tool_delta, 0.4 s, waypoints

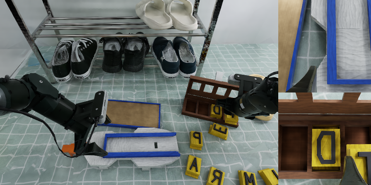R 317 464 357, 17 87 45, 95 -3 -30, 35. L -98 430 244, 55 84 2, 1 2 -100, 94. Camera 527, 0 72 69, 100 0 0

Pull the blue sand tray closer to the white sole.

R506503492500502502465 L501501528498500499501
